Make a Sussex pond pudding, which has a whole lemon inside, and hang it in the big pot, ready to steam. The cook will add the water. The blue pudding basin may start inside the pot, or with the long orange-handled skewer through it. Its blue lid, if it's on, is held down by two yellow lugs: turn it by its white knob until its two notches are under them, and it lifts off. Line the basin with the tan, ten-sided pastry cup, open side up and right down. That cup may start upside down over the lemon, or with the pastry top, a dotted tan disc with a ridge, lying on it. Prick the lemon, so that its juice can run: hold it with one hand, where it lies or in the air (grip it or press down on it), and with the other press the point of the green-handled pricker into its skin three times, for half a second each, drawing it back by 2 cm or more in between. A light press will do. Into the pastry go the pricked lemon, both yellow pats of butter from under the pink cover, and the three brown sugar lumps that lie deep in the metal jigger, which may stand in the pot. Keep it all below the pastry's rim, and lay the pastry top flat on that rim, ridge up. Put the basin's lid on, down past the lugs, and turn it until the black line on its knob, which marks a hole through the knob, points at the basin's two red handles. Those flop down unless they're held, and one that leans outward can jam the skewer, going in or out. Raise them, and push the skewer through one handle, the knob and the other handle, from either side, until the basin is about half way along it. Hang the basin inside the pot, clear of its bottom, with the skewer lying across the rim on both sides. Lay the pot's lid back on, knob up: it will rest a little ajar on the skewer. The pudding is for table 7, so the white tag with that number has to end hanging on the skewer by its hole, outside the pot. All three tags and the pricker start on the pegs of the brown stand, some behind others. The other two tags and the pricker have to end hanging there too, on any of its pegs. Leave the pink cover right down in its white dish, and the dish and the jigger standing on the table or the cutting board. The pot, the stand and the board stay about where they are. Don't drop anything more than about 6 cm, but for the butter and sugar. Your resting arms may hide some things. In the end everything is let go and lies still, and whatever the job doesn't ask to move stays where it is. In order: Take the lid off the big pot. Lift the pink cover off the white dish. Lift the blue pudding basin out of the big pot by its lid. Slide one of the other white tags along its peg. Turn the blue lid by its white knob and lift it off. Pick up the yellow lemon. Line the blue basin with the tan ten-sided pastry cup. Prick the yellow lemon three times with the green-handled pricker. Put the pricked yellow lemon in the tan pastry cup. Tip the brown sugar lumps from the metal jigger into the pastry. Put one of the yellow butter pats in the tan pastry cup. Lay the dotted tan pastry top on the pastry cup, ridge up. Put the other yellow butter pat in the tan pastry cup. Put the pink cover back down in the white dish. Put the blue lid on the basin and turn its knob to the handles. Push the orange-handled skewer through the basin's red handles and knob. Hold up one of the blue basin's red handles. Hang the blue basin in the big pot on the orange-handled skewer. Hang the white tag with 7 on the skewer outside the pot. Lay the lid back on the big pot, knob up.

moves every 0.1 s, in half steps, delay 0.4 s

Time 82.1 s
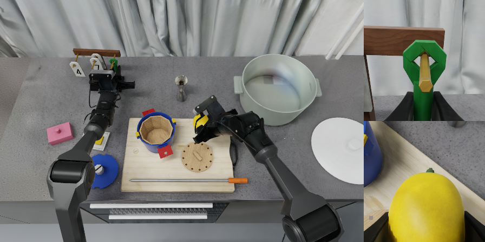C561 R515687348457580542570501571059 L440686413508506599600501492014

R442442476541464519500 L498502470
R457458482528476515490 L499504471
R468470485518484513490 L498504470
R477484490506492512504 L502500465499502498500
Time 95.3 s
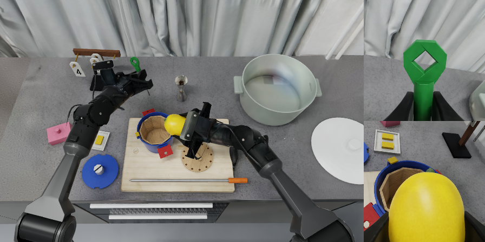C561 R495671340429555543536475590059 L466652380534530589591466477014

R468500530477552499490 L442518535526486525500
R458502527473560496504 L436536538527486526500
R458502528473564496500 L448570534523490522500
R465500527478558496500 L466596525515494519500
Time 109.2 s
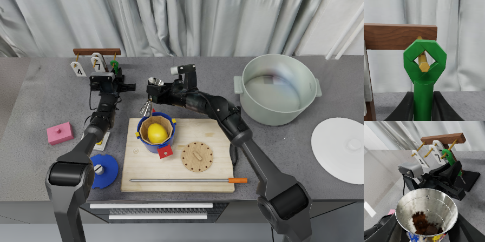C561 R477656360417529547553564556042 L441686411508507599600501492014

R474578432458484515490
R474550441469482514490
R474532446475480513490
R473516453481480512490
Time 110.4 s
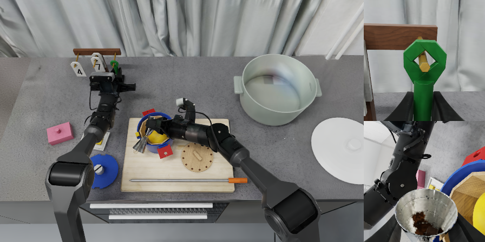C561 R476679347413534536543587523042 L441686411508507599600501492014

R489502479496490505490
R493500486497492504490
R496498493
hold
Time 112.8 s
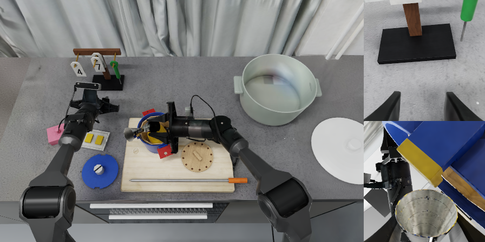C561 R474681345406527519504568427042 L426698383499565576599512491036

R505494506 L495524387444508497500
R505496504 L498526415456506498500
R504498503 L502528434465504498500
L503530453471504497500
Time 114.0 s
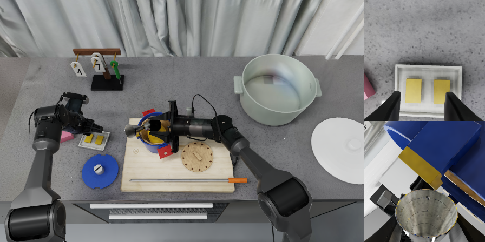C561 R475680346405525520502566425042 L419695353502594535598506479036

L501516493493500499500
L501510497
L499504498
hold
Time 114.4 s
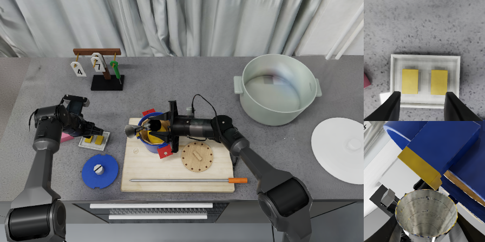C561 R475680346405525520502566424042 L420698350503595530598504479036

hold
hold
R495496496518496495490 L509518504497500499500
R493496490536492490490 L517536507495500498500
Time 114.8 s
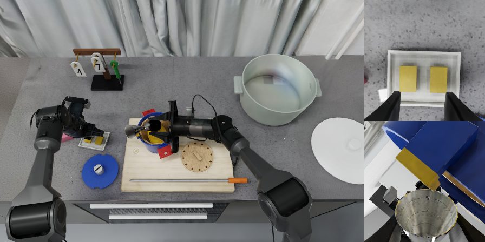C561 R475680346405525520502565424042 L420699350503596528598503478036

R490490485565486482490 L525550509494500497500
R487486484588484474490 L527554513495500498500
R492472493601482468490 L523542513
R497462504603482464490 L519532510499498498500
R514438536600484463490 L513518507
R529414564598488462490 L508510507
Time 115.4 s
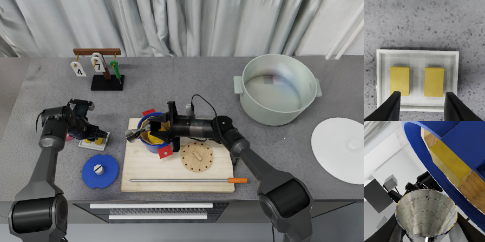C561 R474679345406526521511583446042 L422706350504597523598501478036

R545408594595492462490 L507506505
R557418613594494460490 L505504504
R562450628595496457490 L506506503
R565472638598496458490 L506508503
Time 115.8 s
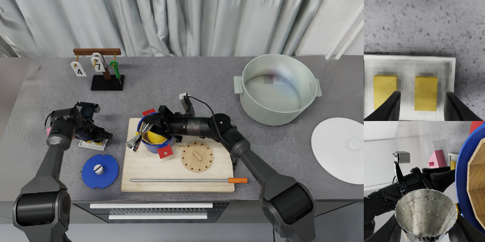C561 R475670347408530524531595499042 L424710351504598522598500479036

R563502643599498460490 L505512504
R562520641598500462490 L505516504
R559548634592502465490 L505520504
R555566627588502470490 L505522504
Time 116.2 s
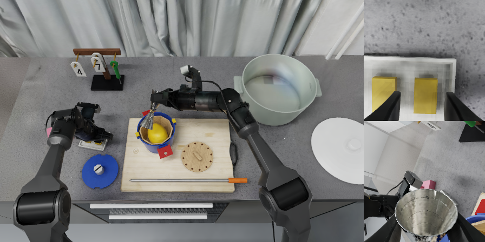C561 R483660364412535531546575548042 L424712351504598522598500479036

R549570615578506477490 L506514503
R545568603569508482490 L506506503
R535554581553510488490 L506500503
R529544564540510490490 L506500503
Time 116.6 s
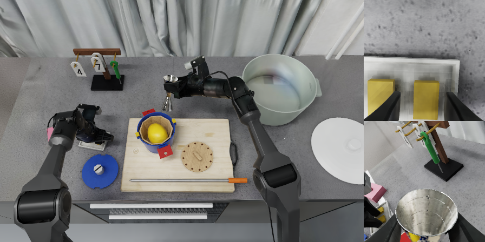C561 R491670380415537538551539577042 L424714351504598522598500480036

R520526543525512496490 L506500503
R516514530515512499490 L505500502
R511502521510512502490 L505500502
R510496519508512503490 L504500500
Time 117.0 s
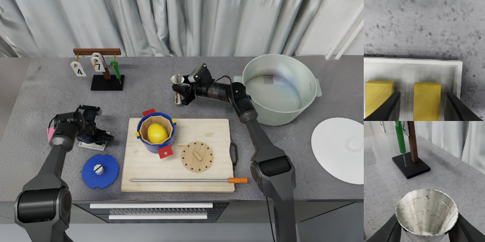C561 R496688393417531545549505587042 L424715351504597522598500480036

R510492515507510501490
R510490515505510502490
R509486513504510500490
R509488513504510500490
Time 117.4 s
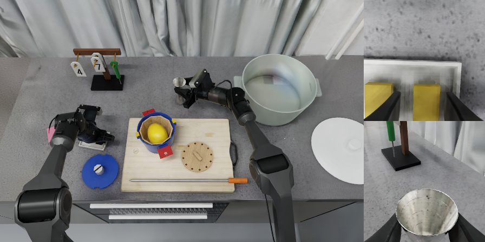C561 R497693395417530548550501586042 L424715351504597523598501479036

R509490513503508501490
R509494513503508501490
R509496513502508499490
R508498511502508499490
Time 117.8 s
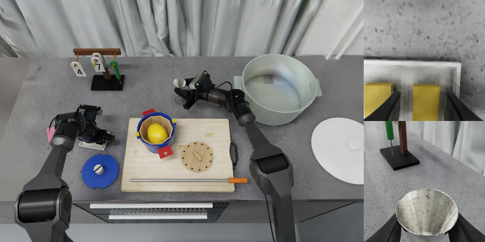C561 R497694395417529549551500586042 L425715351504597523598501479036

R508498511502508499490
R508498511502508499490
R508498511502508499490
R508498511501508497490
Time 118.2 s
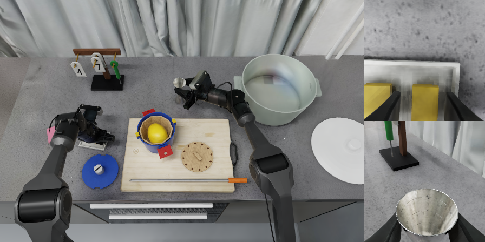C561 R497694395417528549551499586042 L425715351504597523598501479036

R508498511501508497490
R507498510499508498490
R505498506
R504498503
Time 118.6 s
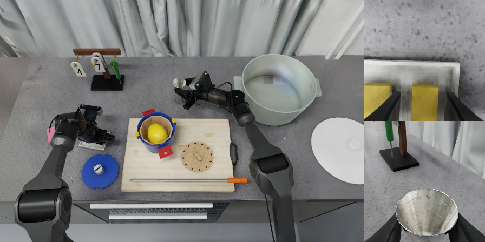C561 R497694395417527549551499586042 L425715351504597523598500479036

hold
hold
hold
hold
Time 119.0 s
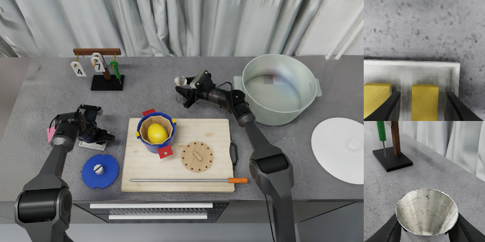C561 R498694397419528552554499584042 L425715351504597523598500479036

hold
hold
hold
hold
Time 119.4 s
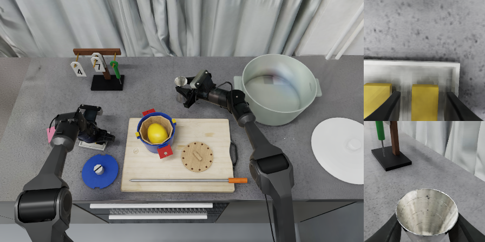C561 R498694397420528552554499584042 L425715351504597523598500479036

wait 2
R497498499501500502531 L500502500500500500482
R497498499501500502531 L500500500500500500482
R497496499502500499521 L496500500500500500491
R498492501 L494500501
R498492501 L494500501
R498492501 L496500500
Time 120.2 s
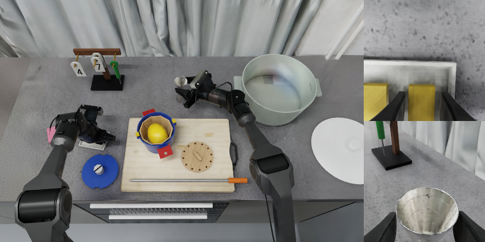C561 R499695397420529552554499584068 L426715351505597523598500479022

R498492501 L496500500
R500468500
R500444500
R502418487499500498500 L502478499503500501500
R503404476 L506456499504500500500
R512420444491500491500 L517420498512498498500
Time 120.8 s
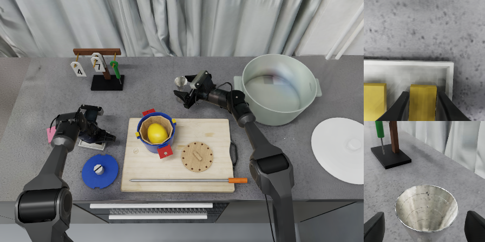C561 R499695397420529552554499584072 L426715351505597523598500479021

R523442423485504485500 L527386504521496498500
R535476394481508476500 L541358506532494497500
R543504378476510472500 L555346505537494497500
R549522369474512468500 L563348503537494494500
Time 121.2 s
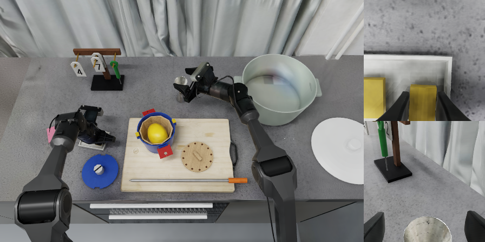C561 R499679394420530552554498584072 L426713349505597522598499479021

R554532370473514466500 L569352502537492494500
R556542374473514466500 L584378501532490492500
R557554376473514466500 L599400500528486492500
R554578384474514468500 L616438498523484492500
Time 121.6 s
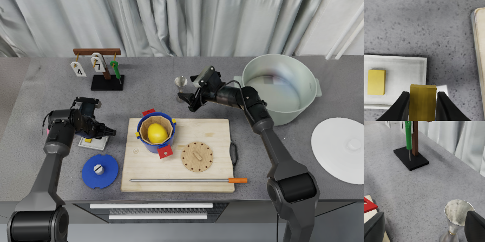C561 R505672371426546549555500583072 L433691349506593536598501482021

R552596392476514467500 L628468499519482493500
R544608412480512470500 L623496501515482494500
R540612430481512472500 L616516507512484496500
R534602453485512476500 L593534514511488499500
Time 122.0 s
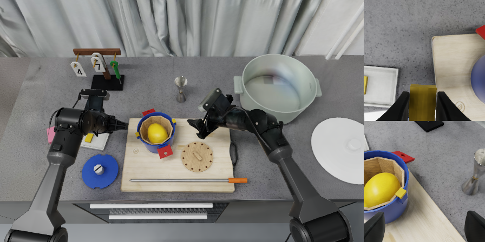C561 R512673349436561546559501581072 L446678347506589546599500486021

R530592471490510481500 L573540518510492502500
R522574491494508485500 L546534519512494501500
R515562503498506488500 L528526519512498501500
R511548517501506488500 L515510519512500501500
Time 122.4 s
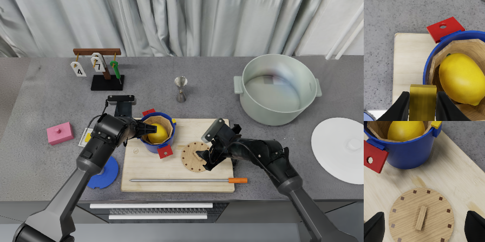C561 R519685327447576539562503579072 L467681344502588548600500496021

R508542525502506490500 L510496519512502501500
R508538528500506491500 L510490519512502501500
R508538528500504491500 L510488519510504502500
R508538528500504491500 L509488518510504502500
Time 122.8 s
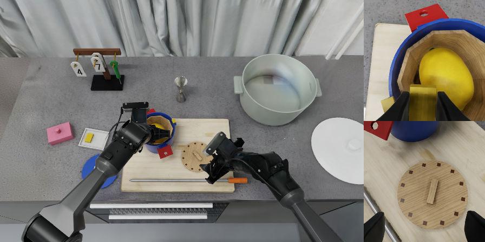C561 R521690322450578537563503578072 L472688344500588548600500500021

R508538528500504491500 L509488518510504502500
R506536524500504491500 L508488516509502500500
R504526516499502494500 L506488512506502499500
R502514508 L504490507
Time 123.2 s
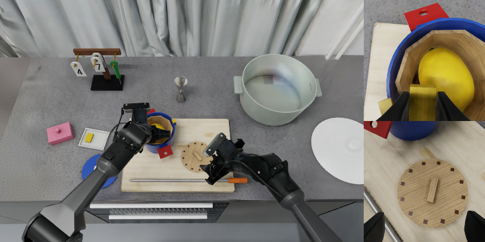C561 R521690322451578538564502577072 L472688344500587549600500500021

R499504503 L502492504
L501496502
hold
hold
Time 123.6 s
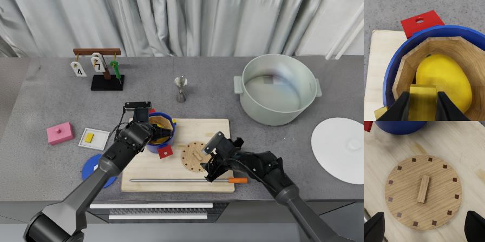C561 R522695325455580539565500576072 L473687346500586551600500499021

hold
hold
R489518508501510502460 L500500500500500500513
R477536517501520502461 L500500500500500500513
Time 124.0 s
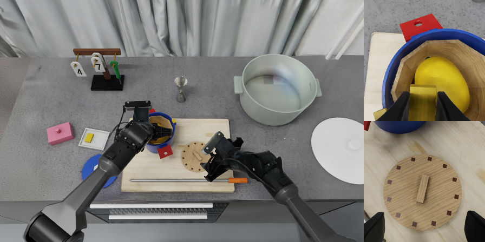C561 R522695325455580539565500576072 L473687346500586552600500499021

R469548523501526502475 L489478513503500501507
R467550524500530500494 L478456523504502500500
R475536522501524502500 L448446543504504503500
R484524517503516501500 L420448555502506504500
R493510513504508500500 L390476557496510509500
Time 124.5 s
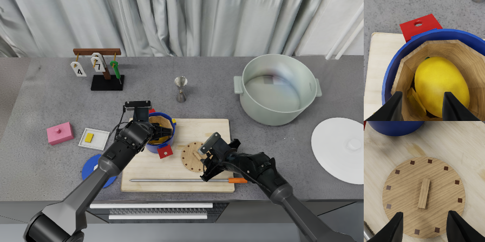C561 R518700327458580542571500571034 L473686347501585552600500499033

R498502510506504499500 L372498553492512511500
R497498508 L361530536486514512500
R499498507 L358548522481514510500
R497502511 L366568498476514506500
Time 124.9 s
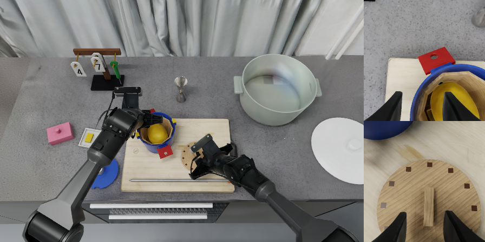C561 R515706329463581545579502562034 L462677356501583556600502496033

R496506513 L372584479470514502500
R492510515 L392594462467512497500
R491510518 L413596451467512493500
R494504514504498500500 L439586448470510491500
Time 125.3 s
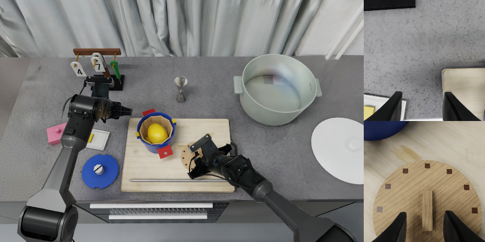C561 R514707329464581546579501561034 L436682362497587548599509489033

R497494511505498502500 L458572450474508489500
R499492507 L480552461480504488500
R498492505 L492538468485502488500
R498492505 L506524477489500488500
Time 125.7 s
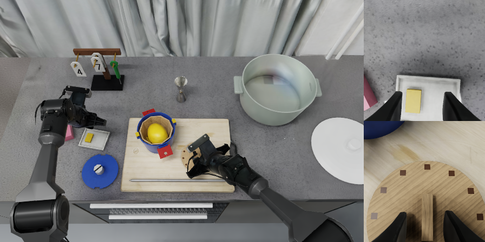C561 R513710331464581546579501561033 L418696356499594534598508481033

R500492504 L512516480492500489500
R500492504 L516514483492498489500
R500494504 L518512482492498489500
R499494503 L518512484492498489500
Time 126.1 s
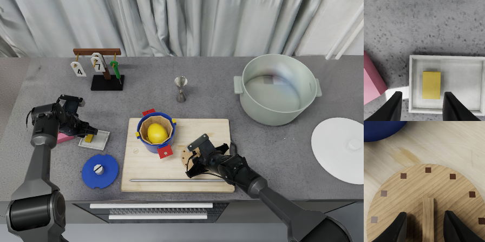C561 R513710331463581546579501561033 L413702353500596528598506479033

R499494503 L517512484493498490500
R501496502 L513510486494498492500
R501496502 L509506491497498495500
R501496502 L504502495
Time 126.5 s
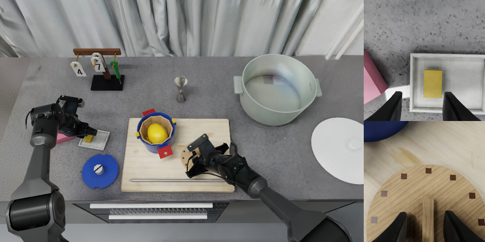C561 R513710331463581546578501562033 L413702352501596527598505478033

hold
hold
hold
hold
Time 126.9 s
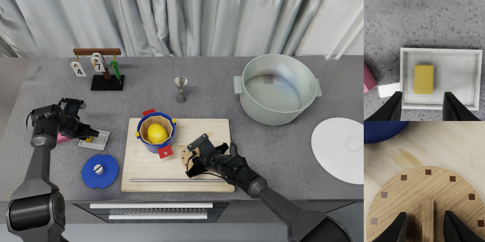C561 R513710332463580546578500562033 L415704350504597524598501479033

R500498500502500499474 L502514508500500500500
R500498500502500499474 L504532516497500499500
R500498500500500500488 L504544521
L505548522
R499486498 L505542518
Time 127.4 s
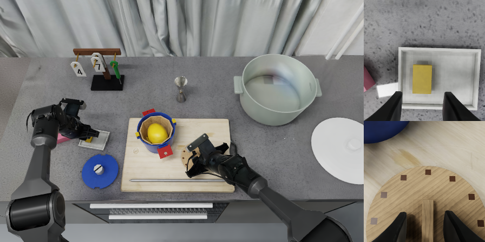C561 R513710332463580546578500562020 L415704350504597524598501479033

R499470498 L506534515
R499466498 L506530511
R501470497 L506528508
R503486496 L506518508
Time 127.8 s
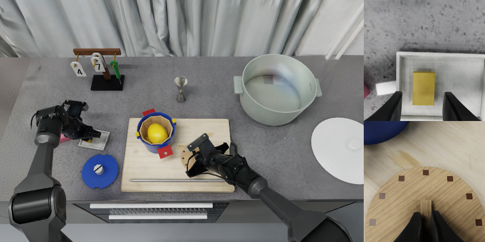C561 R513709332463580547579500562010 L415711352505597522598500479033

R503496496 L506510508
R502500499 L505504506
L505504506
L505504506
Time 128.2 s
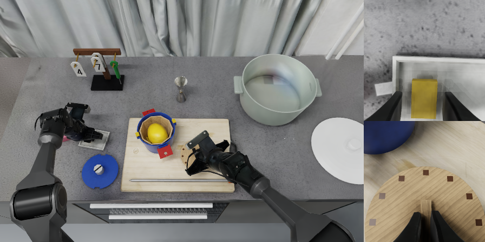C561 R512704332462580547578500562010 L415715353505597522598500480033

L505502504
L502502504
hold
hold
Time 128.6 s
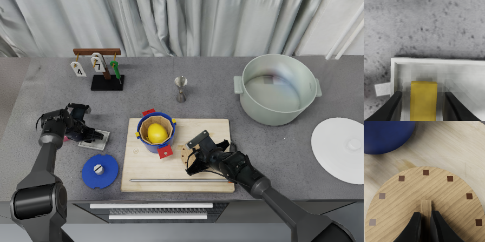C561 R513704332463580547578500562010 L415715353505597523598500480033

hold
L500500500498498501485
L500500500498498501485
L498500501500500500492
hold
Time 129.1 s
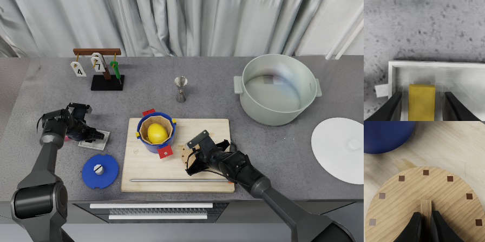C561 R513704332463580547578500562010 L415715353505597523598500479033

hold
hold
L505476504
L514454509504498503500
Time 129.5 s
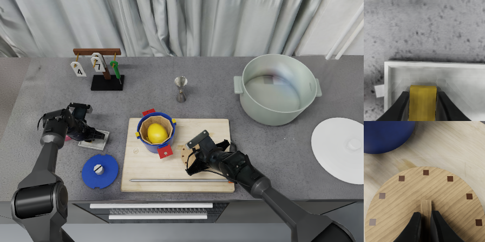C561 R513704332463580547578500562010 L416715354505597523598500479021

L538424521511498503500
L561404531516498505500
L591388540525496505500
L607380546531494504500
L622384540534492500500
